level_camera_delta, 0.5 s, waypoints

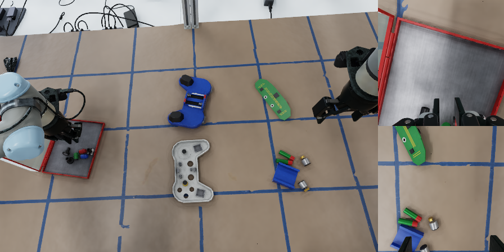R 346 630 297, 1 100 0, 100 -1 4, 87. L -432 781 318, 1 100 -1, 99 0 14, 21. Camera 823, -5 91 42, 100 6 0

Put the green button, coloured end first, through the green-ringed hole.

R500500500500500500500 L501521491500500500501
